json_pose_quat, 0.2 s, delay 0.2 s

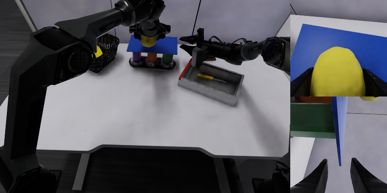R 555 -112 114, 54 83 -14, 7 12 99, 29. L 515 34 165, 60 7 -79, 9 -100 -2, 59. Camera -93 16 536, 63 4 -77, 5 -100 -1
{"right": {"position": [0.555, -0.112, 0.114], "rotation": [0.190, 0.212, 0.724, 0.629], "gripper": 0.029}, "left": {"position": [0.515, 0.034, 0.165], "rotation": [0.023, -0.946, -0.038, -0.320], "gripper": 0.059}}

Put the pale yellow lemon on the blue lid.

{"right": {"gripper": 0.030}, "left": {"position": [0.534, 0.022, 0.167], "rotation": [0.004, -0.943, 0.001, -0.334], "gripper": 0.019}}
